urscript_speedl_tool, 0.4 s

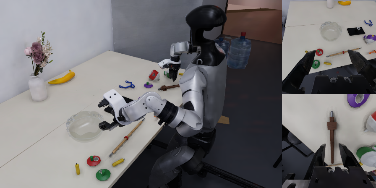R 178 656 1229, -8 99 -10, -31 7 95, 35. L -106 526 687, -54 64 55, 68 -6 73, 86. Camera 718, 0 52 85, 100 0 0

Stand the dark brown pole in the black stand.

speedl(in_tool([0.018, -0.006, 0.021, -0.08, -0.18, -0.07]), a=5) # right
rq_move(152) # right
speedl(in_tool([0.000, 0.000, 0.000, 0.00, 0.00, 0.00]), a=5) # left
rq_move(0) # left
